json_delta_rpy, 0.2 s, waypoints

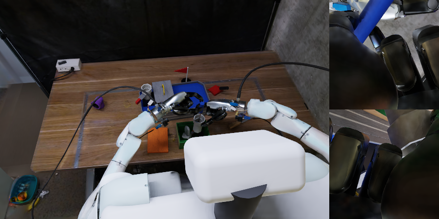R 402 -89 163, -28 79 -55, -95 -33 1, 47, tips 32 -130 246, 33 -191 247, 32 -137 143, 51 -142 133, 63 -144 118. L 403 -80 271, -32 -92 -23, 95 -32 -2, 15, tips -38 153 232, -40 178 232, -17 148 143, 1 155 132, 19 160 122. Camera -149 142 1039, 58 -7 -81, -12 -99 0

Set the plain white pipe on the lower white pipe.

{"right": {"position": {"x": -0.6, "y": 0.8, "z": 0.0}, "rotation": {"roll": 0.1, "pitch": 0.0, "yaw": 0.1}, "grip": 0.00, "thumb": {"thumb_x": -0.2, "thumb_y": 0.6, "thumb_z": 0.1}, "index": {"index_x": 0.3, "index_y": 1.0, "index_z": -0.1}, "little": {"little_x": -0.1, "little_y": -0.1, "little_z": -0.1}}, "left": {"position": {"x": -0.2, "y": -0.1, "z": -14.5}, "rotation": {"roll": 0.1, "pitch": 0.3, "yaw": 0.0}, "grip": 0.00, "thumb": {"thumb_x": -0.1, "thumb_y": -0.4, "thumb_z": 0.2}, "index": {"index_x": 0.1, "index_y": -0.2, "index_z": -0.1}}}
